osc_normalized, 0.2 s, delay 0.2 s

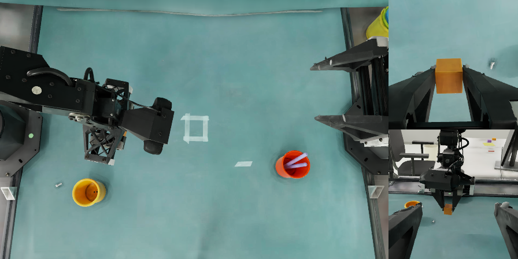R -2 -183 306, 1 100 2, 100 -1 4, 66. L -10 157 111, 0 1 -100, -98 20 0, 24. Camera -132 6 668, 21 -1 -98, -1 -100 1

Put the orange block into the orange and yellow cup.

[0.000, 0.000, 0.000, 0.000, 0.000, 0.000, -0.99, -0.157, 0.083, 0.008, 0.007, 0.001, 0.061, 0.65]
